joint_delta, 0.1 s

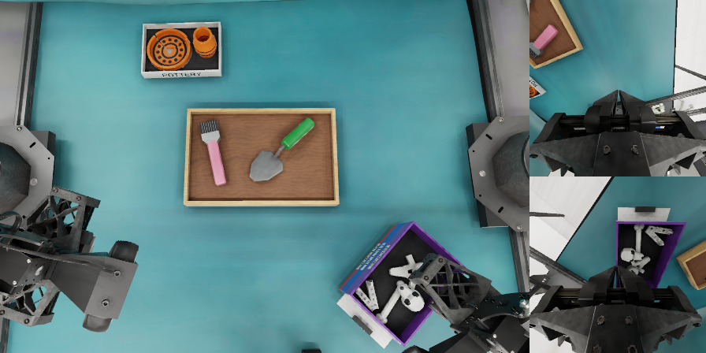R joints 43 -5 37 0 57 -1, -203 -260 101, -2 1 -100, 70 71 -1, 3. L joints -30 -17 36 0 70 -11, -125 246 154, 1 -1 -100, -94 33 -1, 1. Camera -128 -3 673, 20 0 -98, -2 -100 0

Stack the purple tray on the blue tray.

R500504500500501499497 L500500500500500500501
